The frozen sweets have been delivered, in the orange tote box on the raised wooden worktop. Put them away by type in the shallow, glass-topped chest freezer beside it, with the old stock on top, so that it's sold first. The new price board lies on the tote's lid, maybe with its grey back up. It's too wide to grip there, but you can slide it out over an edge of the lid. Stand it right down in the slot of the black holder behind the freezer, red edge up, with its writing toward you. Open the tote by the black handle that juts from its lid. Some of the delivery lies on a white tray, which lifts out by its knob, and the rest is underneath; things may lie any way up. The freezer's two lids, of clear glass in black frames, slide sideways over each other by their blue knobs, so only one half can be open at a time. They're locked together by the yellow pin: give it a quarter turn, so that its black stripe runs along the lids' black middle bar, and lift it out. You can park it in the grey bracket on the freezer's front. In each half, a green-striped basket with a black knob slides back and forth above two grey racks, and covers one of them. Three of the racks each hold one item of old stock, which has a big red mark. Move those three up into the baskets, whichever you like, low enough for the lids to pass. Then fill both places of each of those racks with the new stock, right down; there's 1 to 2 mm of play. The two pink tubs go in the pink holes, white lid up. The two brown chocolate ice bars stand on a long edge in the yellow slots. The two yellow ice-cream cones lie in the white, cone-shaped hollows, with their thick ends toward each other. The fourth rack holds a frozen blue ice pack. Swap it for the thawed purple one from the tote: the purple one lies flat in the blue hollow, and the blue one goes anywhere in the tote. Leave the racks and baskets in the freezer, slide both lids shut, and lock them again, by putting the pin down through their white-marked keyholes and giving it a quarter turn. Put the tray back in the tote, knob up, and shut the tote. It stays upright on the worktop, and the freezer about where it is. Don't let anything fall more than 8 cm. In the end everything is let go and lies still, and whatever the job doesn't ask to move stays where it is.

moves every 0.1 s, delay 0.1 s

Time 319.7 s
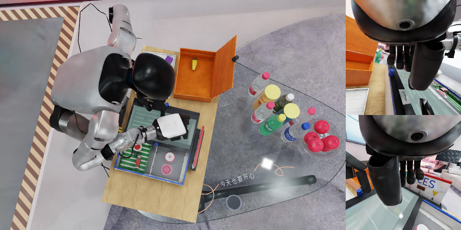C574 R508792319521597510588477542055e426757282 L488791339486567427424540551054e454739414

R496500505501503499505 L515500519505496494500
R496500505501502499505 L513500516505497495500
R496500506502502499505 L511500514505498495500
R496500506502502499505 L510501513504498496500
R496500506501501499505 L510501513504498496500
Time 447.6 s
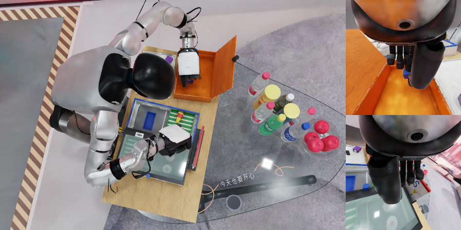C574 R506790299508596472565517574030e439751269 L521805377483599501516502599028e495725405

L506508504
L504509505
L505506505
L506504505
L506504505
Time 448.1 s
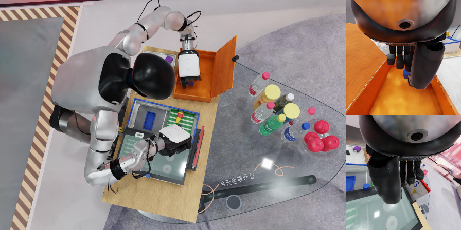C574 R506790299508596472565517574030e439751269 L521809377483599501515502599028e496729403

L505505505
L505505505
L505505505e496511500
L505503504
L504503506
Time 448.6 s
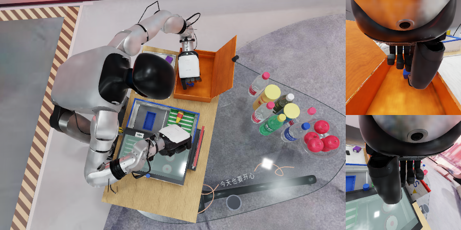C574 R506790299508596472565517574030e439751269 L521812376484599498514504599028e495733402

L503503506
L502503507
L501503507
L501503507
L501502507
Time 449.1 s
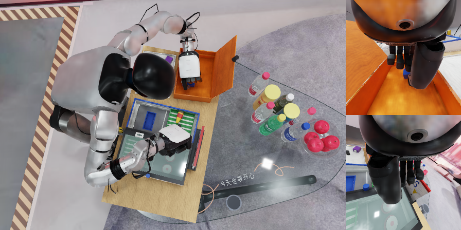C574 R506790299508596472565517574030e439751269 L522812376484599498514505599028e495734402

L501502507
L501503507
L501502507
L501502507
L501502507
L501502507
L501503507
L500502503
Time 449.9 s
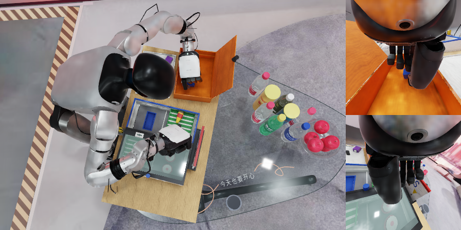C574 R506790299508596472565517574030e439751269 L522812376485599498514504599028e495733402

L500502498
L499502498
L499502498
L499501498500500500528
L499501498500500500528
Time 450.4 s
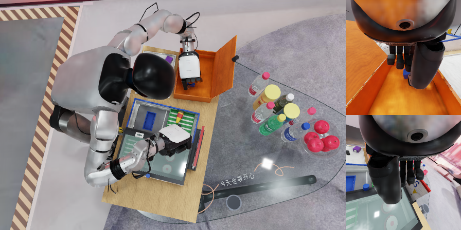C574 R506790299508596472565517574030e439751269 L522812376485599500514503599029e495733403

L499501499500500501520
L499497495497500501506
L500497496497500500505
L501497498498500500505
L501498499499500500505
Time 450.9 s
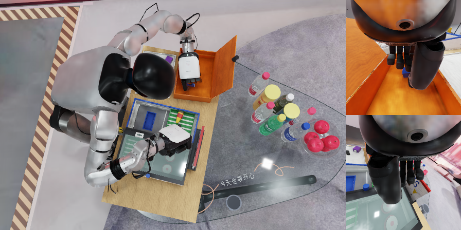C574 R506790299508596472565517574030e439751269 L521813376485599501514502599042e495731403

L501486501500500500505
L501474501
L498466501
L494467499
L494466499499500502500
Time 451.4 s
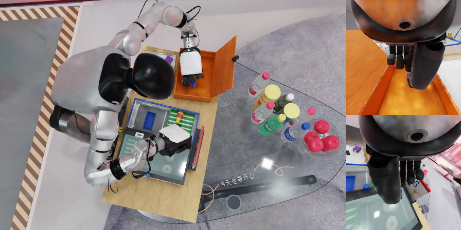C574 R506790299508596472565517574030e439751269 L523801378486599500513501599042e493723407

L493466498
L486477490493494503500
L479488476487490505500
L477497469483486505500
L479499469483484505500
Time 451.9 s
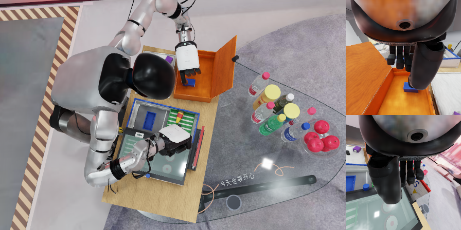C574 R506790299508596472565517574030e439751269 L516793374480597488503513599042e488716411

L478500470483483505500
L478499471483483505500
L478499471483483504500
L476500470483484505500
L476500476485482505496
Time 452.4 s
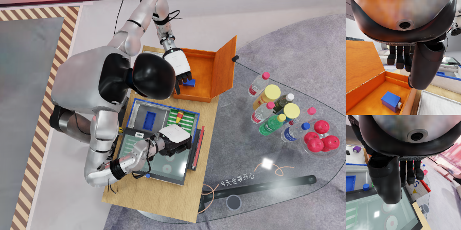C574 R506790299508596472565517574030e439751269 L506793362479589459475535590042e485720412

L475500480486482505500e489524504
L476500494491480504500e483519506
L482495500493479502500
L491492514500480500500
L492494527505482502500
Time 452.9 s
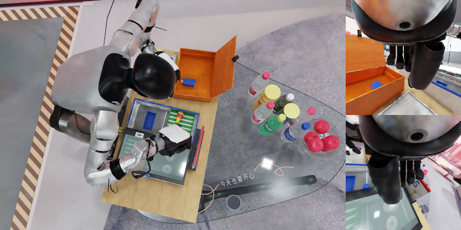C574 R506790299508596472565517574030e439751269 L497795363489583445446542573042e481726414

L494495523505488502500
L493496525506489502500
L491497530508489503500e488486506
L494496528508490502500
L500494526508490501500
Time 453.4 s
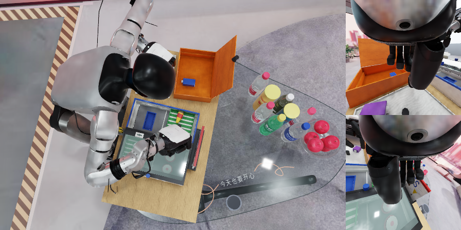C574 R506790299508596472565517574031e439751269 L495794378497590457431529566042e476722416

L499495530509489501500
L499495527508490501500
L501495526507490501500
L502495529508489500500
L499497528508490501500
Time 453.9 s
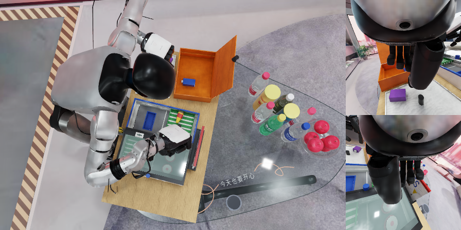C574 R506790299508596472565517574031e439751269 L494793393500596471419517556042e473717418

L503502526508490500500
L503507525508490501500
L496510524507491503500
L494516514504495503500
L495519504502498503500
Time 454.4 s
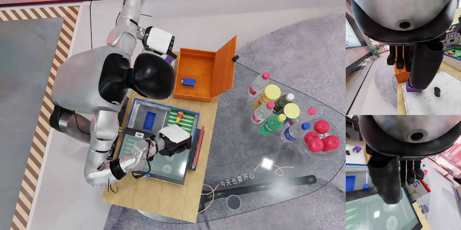C574 R506790299508596472565517574031e439751269 L497796404504598481412513546042e470716418

L495519499e481510504
L493515498500501503500e482507503
L499510497
L501509496
L496510496
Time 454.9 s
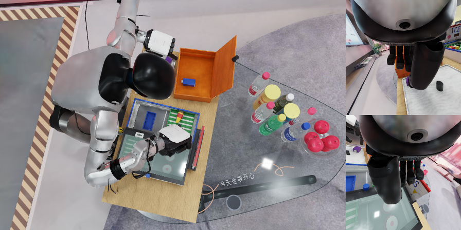C574 R506790299508596472565517574031e439751269 L498802404504598482411512544042e465721419

L494510496
L492510497
L491508497500502503500
L491505497e491501500
L491503497e491500501
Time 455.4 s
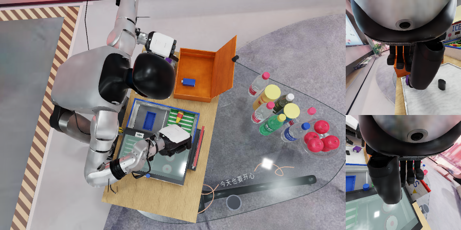C574 R506790299508596472565517574031e439751269 L498805404503598482411511545042e463723419

L494501496
L497501496
L493501497
L494501498
L495501498
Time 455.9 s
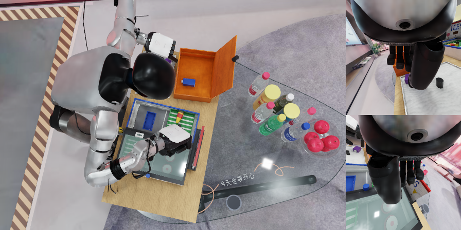C574 R506790299508596472565517574031e439751269 L497805404502598482412510546042e462723419

L498501498
hold
hold
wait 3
L500507500500498500500
L501513499500497500500
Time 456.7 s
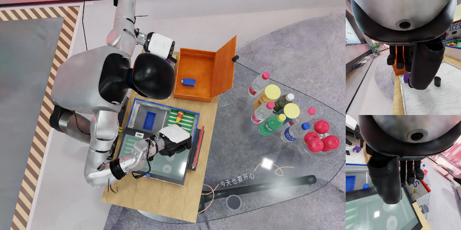C574 R506790299508596472565517574031e439751269 L497806403502598481411510545042e461724419

L502518500501496499500
L501520501502496500500
L501513502
L500505503
L500501503501501501460
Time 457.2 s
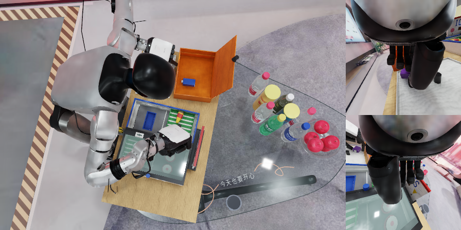C574 R506790299508596472565517574031e439751269 L497812402503598482409511540042e458730418

L500500502501501500460
L501500502501501500476
L501500501501501500476
L501500501500500500476
L501487500
L500474500
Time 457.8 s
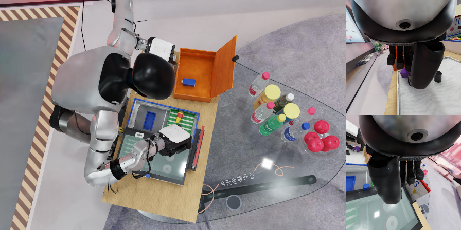C574 R506790299508596472565517574031e439751269 L497812403502598483409509541029e459729418

L499471485499506499490
L501475468498512496490
L500483468498512496490
L495487466498514497490
L493489463498516498490
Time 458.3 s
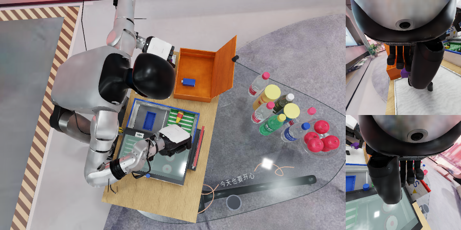C574 R506790299508596472565517574031e439751269 L496802394502598482416511553029e461723419

L494491465499515498490
L493491464499515498490
L492490461498517498490
L492491463497515499490
L492490462498516499490
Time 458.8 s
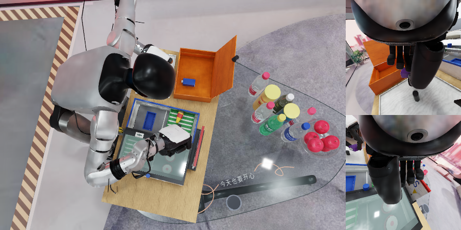C574 R506790299508596472565517574031e439751269 L493799379500598481431513571029e462724419

L492489460498517498490
L493489463498515498490e499502500
L492489462497515498490e499503500
L493487458497517497490
L495487461496515497490
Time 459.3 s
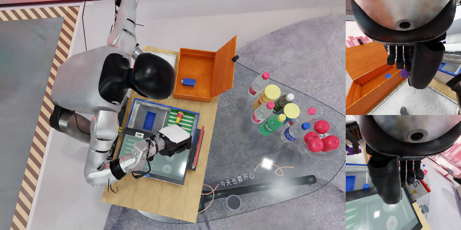C574 R506790299508596472565517574031e439751269 L490797365497598482450514585029e464725419

L492487459496516498490
L490488457497517499490
L491487460496515499490
L491488464497517498490
L491489464498520498490
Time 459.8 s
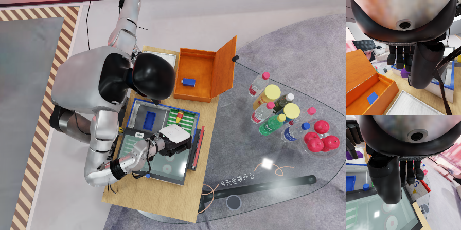C574 R506790299508596472565517574031e439751269 L486794351495598482471516594029e467727418

L491491466499523498490
L491492471500523498490
L492494476500523498490
L493494477500523497490
L494495480500523497490
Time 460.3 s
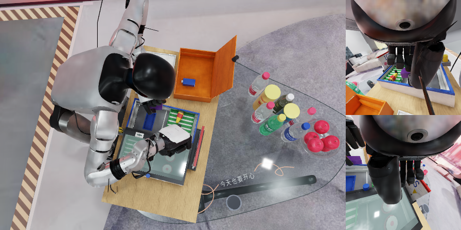C574 R506790299508596472565517574031e439751269 L483793341494599487506513599029e474727417

L493497483501522498490
L494498486501522498490
L493499488502522498490
L494499489502523498490
L493499489502523498490
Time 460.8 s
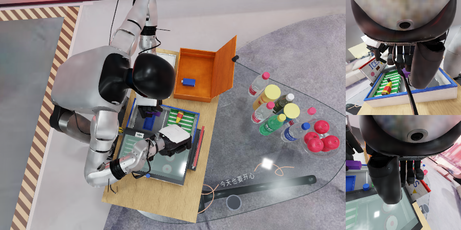C574 R506790299508596472565517574031e439751269 L481794337497600495539506592029e480727414

L494499489501522498490
L493499489501522498490
L495498490502522498490
L494498491502523498490
L494499493503523498490
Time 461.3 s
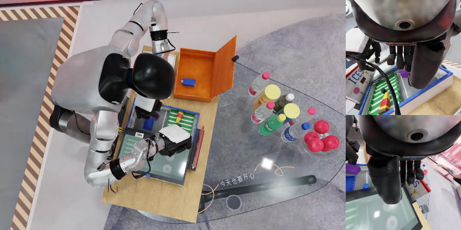C574 R506790299508596472565517574031e439751269 L479797335501600501568498573029e487731409

L494500494503523498490
L494500493502523498490
L494501495503522498490e516513480
L495501495503522498490
L497499494503522497490
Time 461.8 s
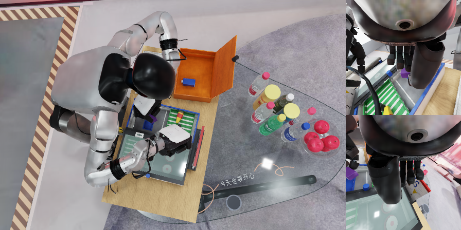C574 R506790299508596472565517574031e439751269 L476800334507600507589491546029e495735401

L500498492502522496490
L496500495503522497490
L496500495503522498490
L497500495503522497490
L497500494503522498490
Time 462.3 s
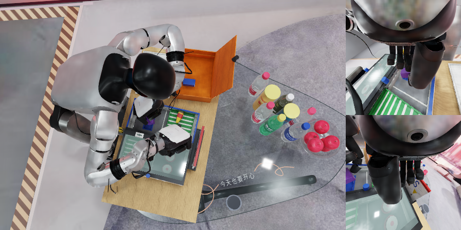C574 R506790299508596472565517574031e439751269 L476802333516598509598483513029e502737388

L496501494503522498490e517489465
L498504494504522499490e516486462
L496506495504521501490
L495503494502514503490
L498502495501506504490
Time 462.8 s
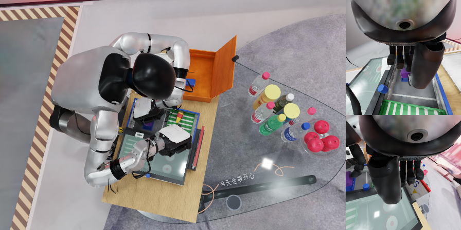C574 R506790299508596472565517574031e439751269 L475806333521597510596481480029e507735375

L500501494500502504490
L502502491499502504490
L502502490499502504490
L503502491499502505490
L503499491499501503490
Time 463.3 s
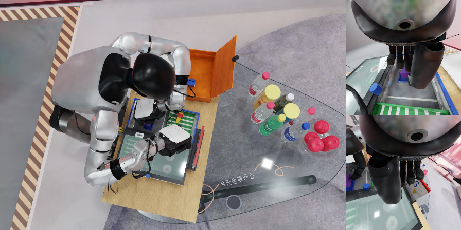C574 R506790299508596472565517574031e439751269 L474809334514598514597490478029e508734370

L504496490
L502493490e502492493
L501493490497501500490
L499492489497500501490
L498492488497500501490
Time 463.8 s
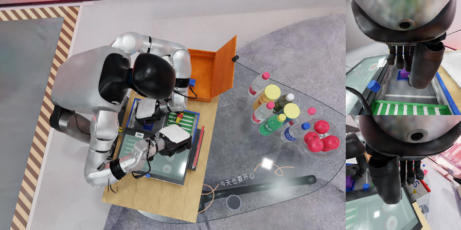C574 R506790299508596472565517574031e439751269 L475810335513598514597490477029e508733367

L500493490
L500495493
L500497496
L500498498
hold
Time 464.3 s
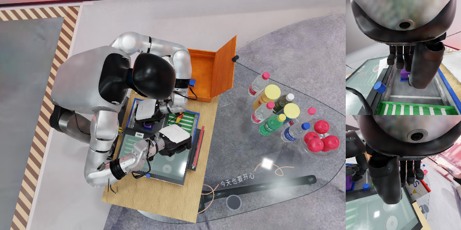C574 R506790299508596472565517574031e439751269 L475808332513598512597490477029e508732367

hold
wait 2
L503501502502499497490
L505501504503498494490
L503503504503498496490
L501504503e501494494
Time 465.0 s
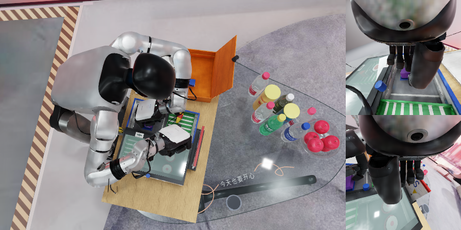C574 R506790299508596472565517574032e439751269 L476808333517597514597486478029e508731366

L501507501e501495491
L500509503
L497508504
L497504504
L496503505e501495496
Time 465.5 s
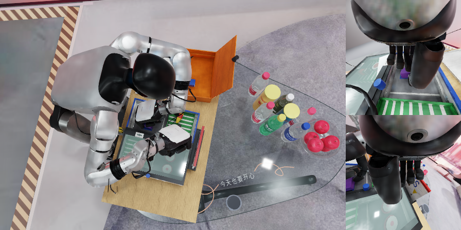C574 R506790299508596472565517574032e439751269 L476810332518597514597485478029e508730364

L494502505e501494495
L497503505502500502490
L497504504502500505490
L500504504502500506490
L502505504503500505490
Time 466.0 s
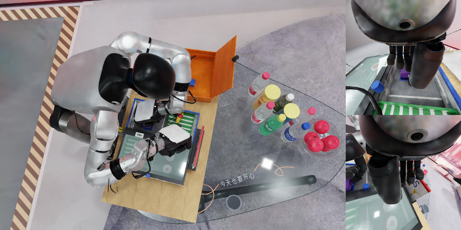C574 R506790299508596472565517574032e439751269 L474810332513598515597490478029e508729362

L502505505503500505490e497502489
L503505505503500505490e496502488
L502504505503500506490
L503504504503500506490
L503505505503500506490
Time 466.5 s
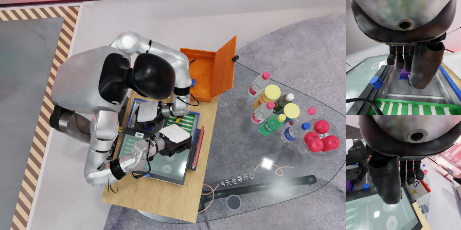C574 R506790299508596472565517574032e439751269 L474811332504598517598500478029e507731358

L504505506503500506490
L505505506502500503490
L507506506
L504506506e498499495
L504505507502501498490e499498495
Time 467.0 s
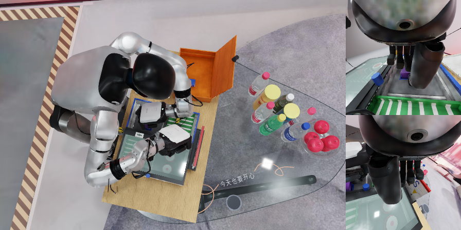C574 R506790299508596472565517574032e439751269 L474811332497598518597507478029e505734356

L504505506502500498490
L504506506502500498490
L504505506502500498490
L503505506502501498490
L502505506
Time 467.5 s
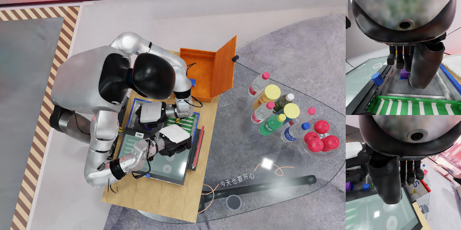C574 R506790299508596472565517574032e439751269 L474811332497598518597507478029e505733355

L503505506
L502505505
L502505506
L503505506
L502505505
L502505506
L503505506
L502505505
L503502505
L502499506
L503497505
L504495504
L502495502
L500496501
L500497499
